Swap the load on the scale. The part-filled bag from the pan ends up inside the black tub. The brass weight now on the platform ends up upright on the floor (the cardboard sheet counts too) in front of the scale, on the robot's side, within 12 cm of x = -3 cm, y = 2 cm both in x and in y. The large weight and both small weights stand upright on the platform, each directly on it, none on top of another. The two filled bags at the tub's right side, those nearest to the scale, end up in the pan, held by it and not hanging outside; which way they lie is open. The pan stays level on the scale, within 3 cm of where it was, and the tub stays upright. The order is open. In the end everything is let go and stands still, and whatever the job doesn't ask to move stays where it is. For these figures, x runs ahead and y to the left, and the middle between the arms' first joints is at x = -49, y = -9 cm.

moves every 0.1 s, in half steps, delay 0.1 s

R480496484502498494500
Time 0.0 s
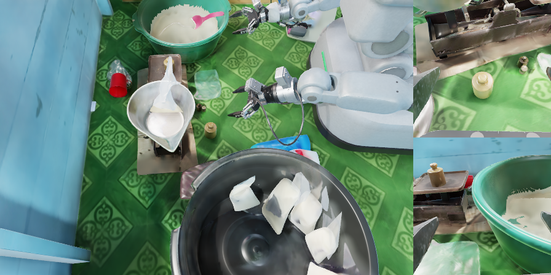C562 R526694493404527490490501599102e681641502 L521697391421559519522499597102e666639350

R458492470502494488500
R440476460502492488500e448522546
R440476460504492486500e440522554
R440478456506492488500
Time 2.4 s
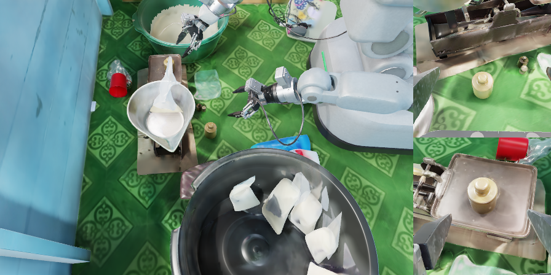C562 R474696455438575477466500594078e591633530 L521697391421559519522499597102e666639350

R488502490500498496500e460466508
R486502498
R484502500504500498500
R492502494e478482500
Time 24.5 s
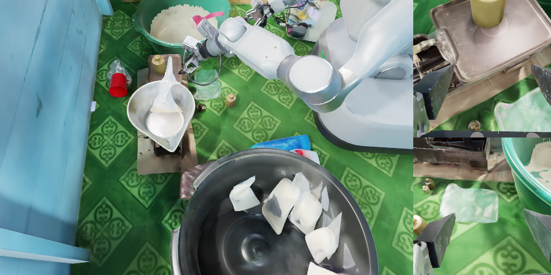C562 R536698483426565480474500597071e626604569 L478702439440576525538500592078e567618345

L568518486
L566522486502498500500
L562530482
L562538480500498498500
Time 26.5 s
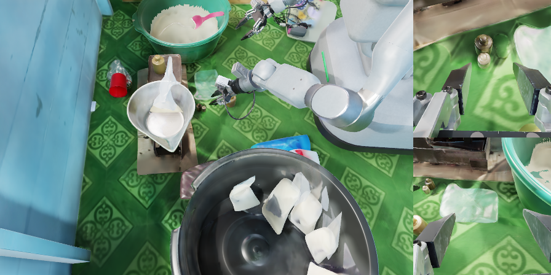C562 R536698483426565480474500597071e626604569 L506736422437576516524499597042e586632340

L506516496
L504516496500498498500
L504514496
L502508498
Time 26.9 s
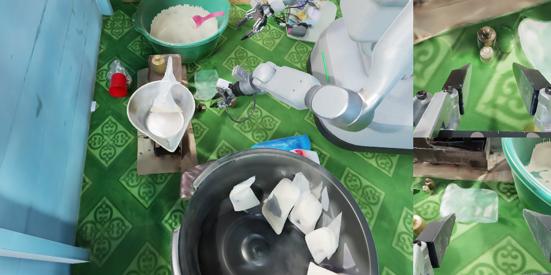C562 R536698483426565480474500597071e626604569 L507739421437576516523499597042e587633340

hold
hold
hold
L488516504
L476530506
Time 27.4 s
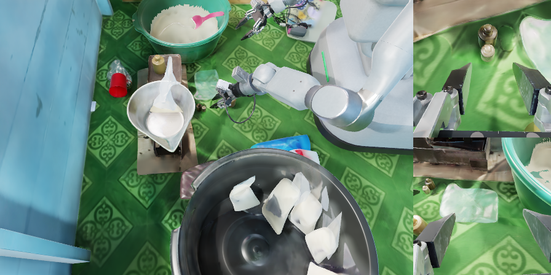C562 R536698483426565480474500597071e626604569 L507740421437576516523499597042e587633341

L470534500
L472528496
L476524496
L486512498
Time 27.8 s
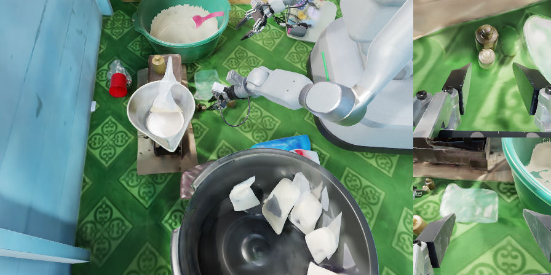C562 R536698483426565480474500597071e626604569 L502746423438576516523498597042e585635346

L488510498
L486510500
L486510500
L486510500
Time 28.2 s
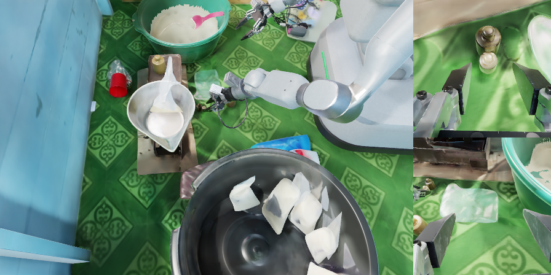C562 R536698483426565480474500597071e626604569 L500749423438577516523499597042e584636349

L488510500
L488510500
L490508498
L494502500498500502467
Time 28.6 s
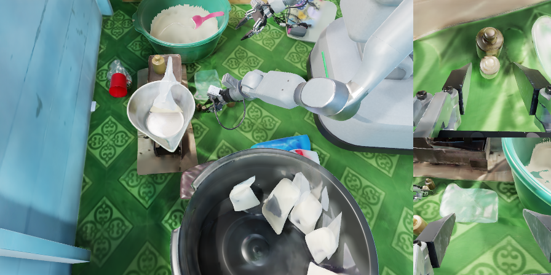C562 R536698483426565480474500597071e626604569 L498751423438577516523499597042e584637351

L496498500498500502467
L498498500500500500477
L498500500500500500490
L498500500500500500490
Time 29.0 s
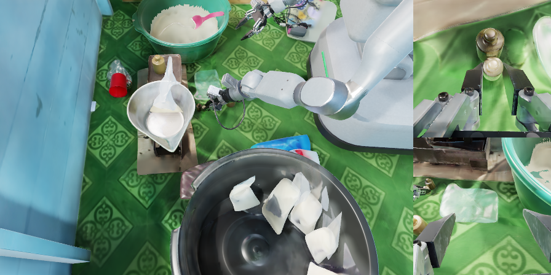C562 R536698483426565480474500597071e626604569 L498751423437576516523499597019e584637351

L498500500500500500490
L498500500
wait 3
L502466502
L504434504
L496404522502504502490
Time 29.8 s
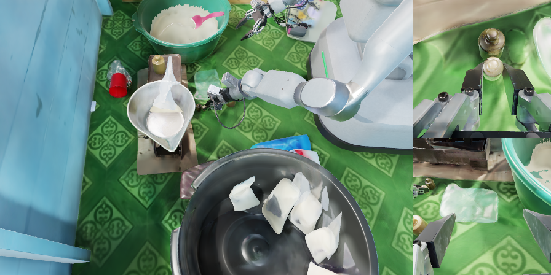C562 R536698483426565480474500597071e626604569 L498748422438577514523500597019e583636349

L494390536502510502490
L490384542502510502490
L488384540502510502490e496480472
L486386544504510500490e496484480
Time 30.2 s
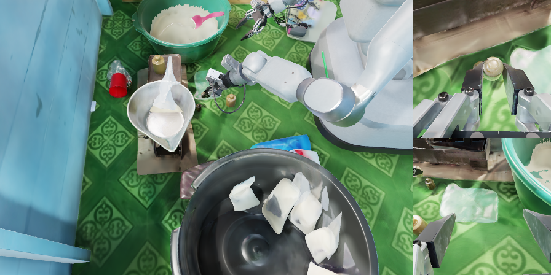C562 R536698483426565480474500597071e626604569 L497727427438577517528501596019e581629342

L482388540504510500490
L468408544502510502490
L456428546502508504490
L452458546500506502490
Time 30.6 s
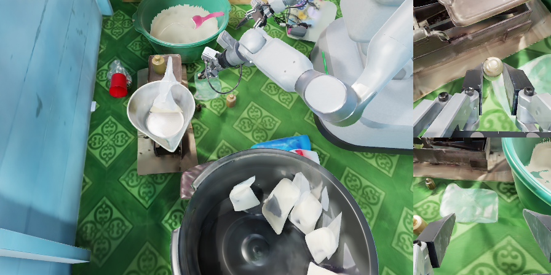C562 R536698483426565480474500597071e626604569 L493708436440577523535499594019e577626341

L446474540
L442488536500502500490
L442496534500504500490
L440502532
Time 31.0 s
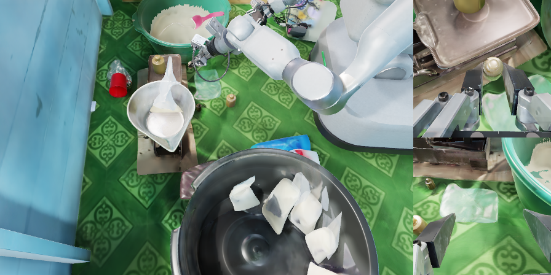C562 R536698483426565480474500597071e626604569 L483704445441577526538499592019e570625349

L440502532498502502490
L442502532500504502490
L442502530e460476548
L462502512e470476528
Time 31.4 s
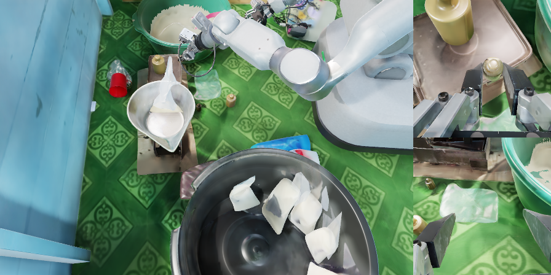C562 R536698483426565480474500597071e626604569 L472704454442576528541498591019e564623359

L466508510498502502490
L470520516
L468516518498502500490
L478508506
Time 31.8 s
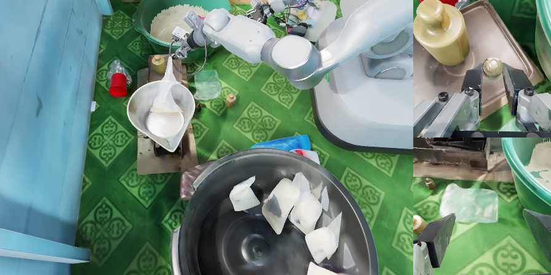C562 R536698483426565480474500597071e626604569 L466706458442576529543498590019e559620365

L486514496
L494522498
L498522500e494494510
L498520498e492492508
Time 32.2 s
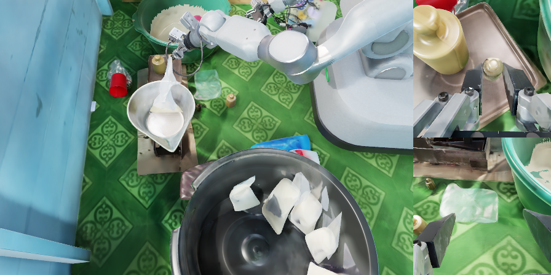C562 R536698483426565480474500597071e626604569 L463709459442576528543499590019e558620369

L496516498
L496514500
L498516500
L498514500
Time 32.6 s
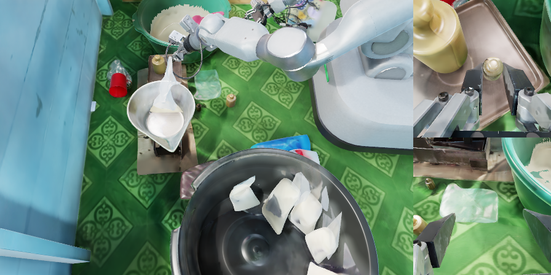C562 R536698483426565480474500597071e626604569 L462712459442576528543499590019e557619371

L500510500
L500504498
hold
hold
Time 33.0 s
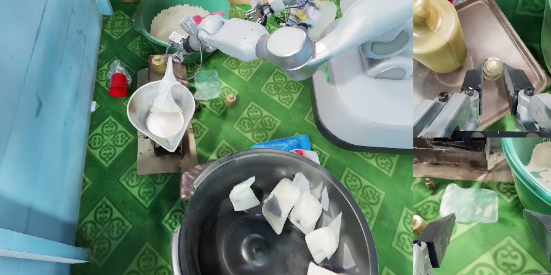C562 R536698483426565480474500597071e626604569 L462713459442576528543499590019e558620372

L502502498500500500517
L502502498500500500517
L500500500500500500513
L500500500500500500505
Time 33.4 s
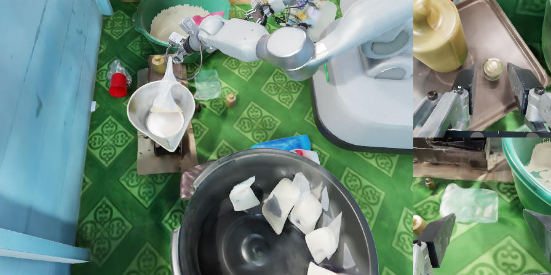C562 R536698483426565480474500597071e626604569 L462713459442576528543499590032e558620372

hold
hold
hold
L518476492
L538454484
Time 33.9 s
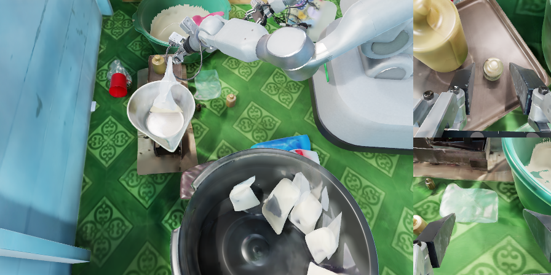C562 R536698483426565480474500597071e626604569 L463712458442576528542500591035e558620370

L550450482
L558458486
L560478478502498500500
L562492474
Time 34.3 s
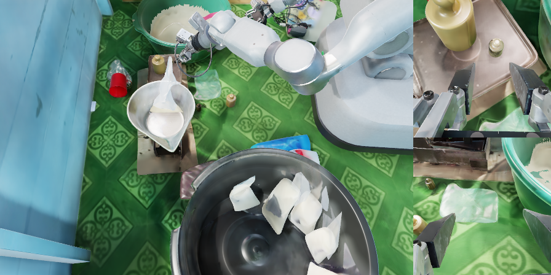C562 R536698483426565480474500597071e626604569 L472704452441576527541500591035e561619358

L564504472502496498500
L560508468500494498500
L558512470500496500500
L558516468502496500500
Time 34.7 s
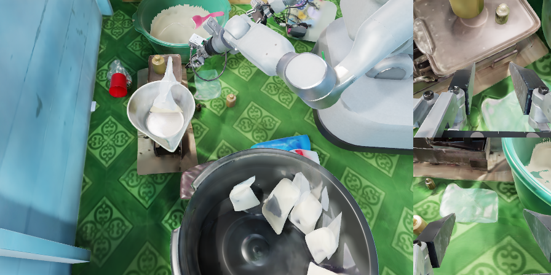C562 R536698483426565480474500597071e626604569 L483705445440576525538500592035e567621349

L554526464500494498500
L550532464500494498500
L540540466500494500500
L536550462500494500500
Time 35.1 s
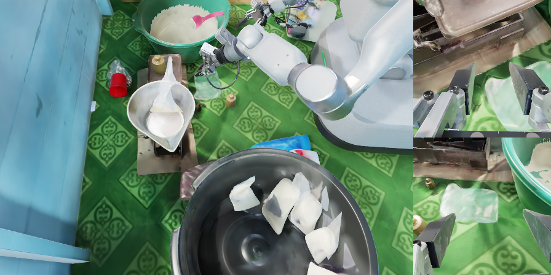C562 R536698483426565480474500597071e626604569 L493710438439576523534499594035e572623343

L528556466500494498506
L522560464498494498506
L514562466498492500506e528526502
L516566466500492500500e530528504
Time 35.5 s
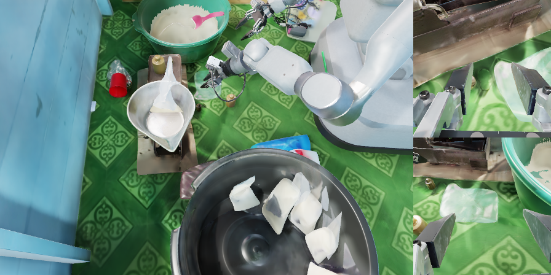C562 R536698483426565480474500597071e626604569 L498722430438576519529500596041e578626341

L514560470500494498505
L510550472498494498500
L506538480
L506524490
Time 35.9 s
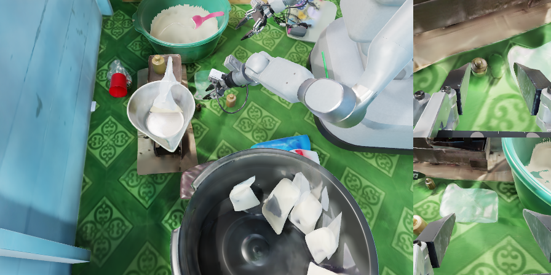C562 R536698483426565480474500597071e626604569 L500731426437576517526499597045e581629341

L504520490
L502518492500498500500
L506522488
L504518492500496500500
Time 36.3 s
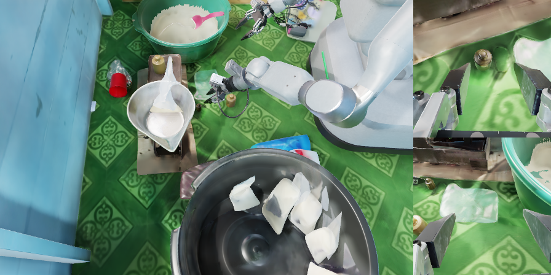C562 R536698483426565480474500597071e626604569 L501735424437576517525499597045e582631342

L502516492e512512504
L502514494
L502516490
L502512494
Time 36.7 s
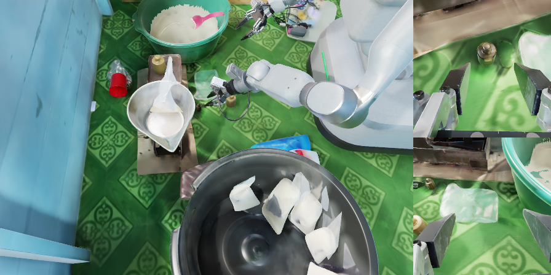C562 R536698483426565480474500597071e626604569 L501738423437576516524499597045e584632343

L502508496
hold
hold
hold
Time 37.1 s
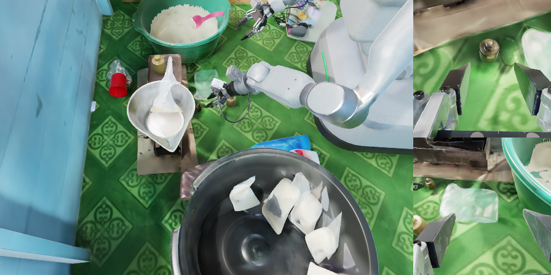C562 R536698483426565480474500597071e626604569 L501739422437576516523499597045e584633343

hold
L486514504
L474528506
L468532502
L470530496
L476524496
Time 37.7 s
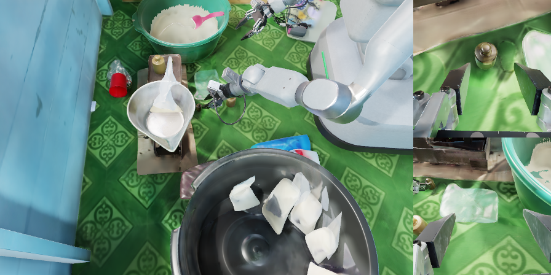C562 R536698483426565480474500597071e626604569 L498744424437576516524499597045e583634348

L484512496
L486508498
L486510502
L486510502
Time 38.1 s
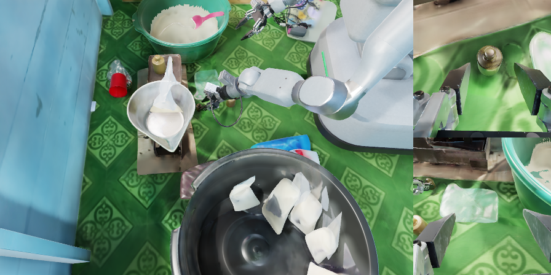C562 R536698483426565480474500597071e626604569 L495748424437576516524499597045e582636351

L486510498
L486510498
L486510500
L488506500
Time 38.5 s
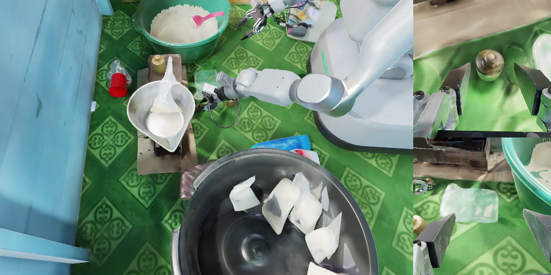C562 R536698483426565480474500597071e626604569 L493750424437576516524499597045e581636354

L492502498500498500467
L496500498500498500467
L496498498500498500476
L498498498500500500486
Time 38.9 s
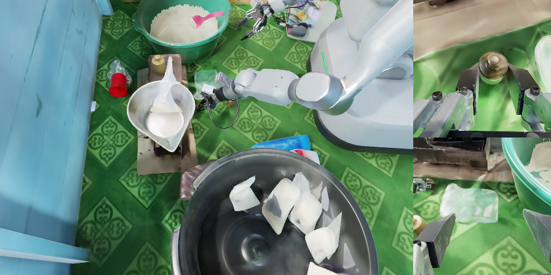C562 R536698483426565480474500597071e626604569 L492751424437576515523499597026e581636355

L498498500500500500486
L498498500500500500486
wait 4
L502468500
L506438502
L502406516502504502490
L506390528502510502490
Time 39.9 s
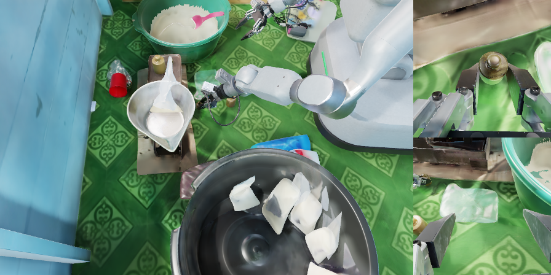C562 R536698483426565480474500597071e626604569 L493743423438577514523501597026e580634350

L506384528504512502490
L504384530504510500490e506476456
L500386530502510500490e506480468
L494386534504510502490
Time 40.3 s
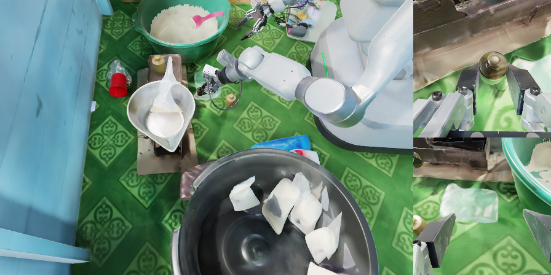C562 R536698483426565480474500597071e626604569 L494721427439577518530500596026e580627340

L476410532502510502490
L456428536502510502490
L444458532502508502490
L438476528500506502490
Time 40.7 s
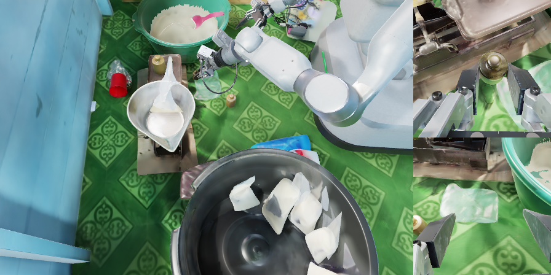C562 R536698483426565480474500597071e626604569 L488705433440577524536499593026e576623339

L438494522
L434498522500504500490
L434504522
L432504516498502502490
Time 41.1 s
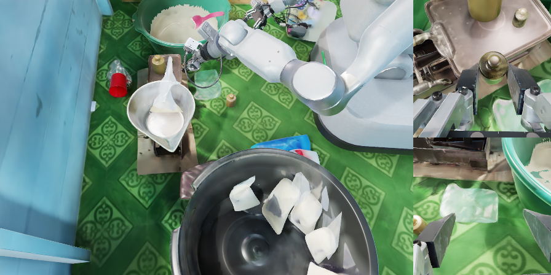C562 R536698483426565480474500597071e626604569 L476703440441576527540499592026e569621346

L462504510e470480524
L468512504498502500490e474480520
L466518508
L464518510498502500490
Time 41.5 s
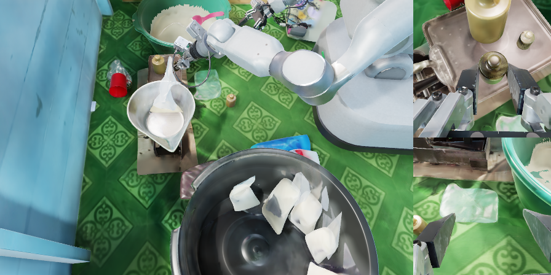C562 R536698483426565480474500597071e626604569 L468704443442576528542499591026e563619352

L478512502
L488516496
L494520498
L498522502e492496510
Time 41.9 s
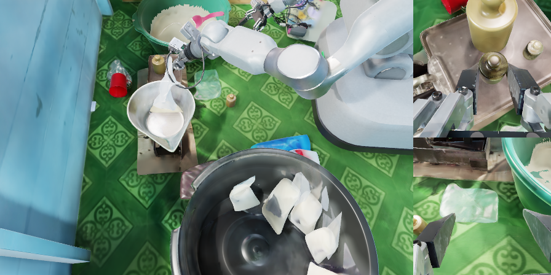C562 R536698483426565480474500597071e626604569 L464707444442577527542500591026e561619356

L498522502e492494508
L496518500
L496514500
L496516500
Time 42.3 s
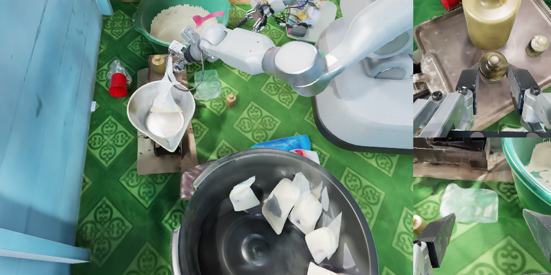C562 R536698483426565480474500597071e626604569 L463711444442577527542500591026e560618358

L498514502
L502510500
L502506500
hold
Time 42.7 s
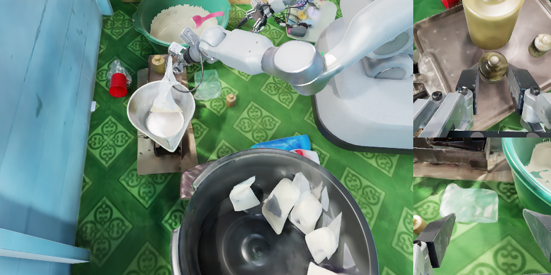C562 R536698483426565480474500597071e626604569 L463712444442577527542500591026e560619359

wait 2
L500502500500502500516
L500502500500502500516
L500500498500500500513
L500500498500500500505
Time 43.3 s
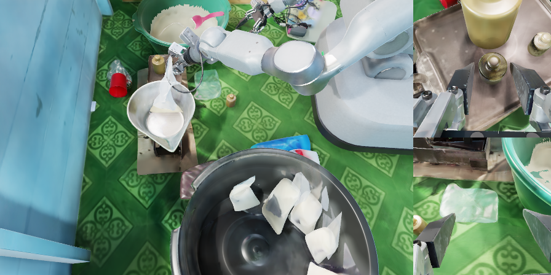C562 R536698483426565480474500597071e626604569 L463713444442577528543500590038e560619359

hold
hold
hold
L520476492
L538450484
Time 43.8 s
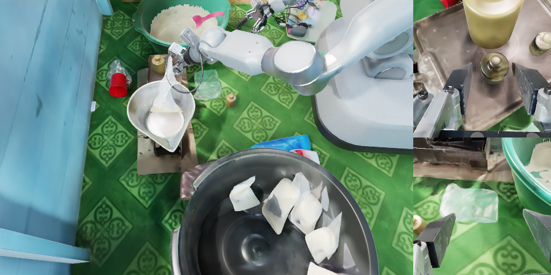C562 R536698483426565480474500597071e626604569 L464712443442577527543500590041e561618357

L556430478500504504500
L568420478500510506500
L576420472496516508500
L576422468494520510500
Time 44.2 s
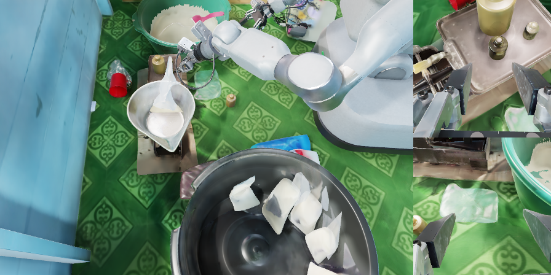C562 R536698483426565480474500597071e626604569 L474699436440575528545503589041e566614342

L576422466494522512500
L574424462494522512500
L568424456494524512500e542430418
L562424448492524512500e548424420
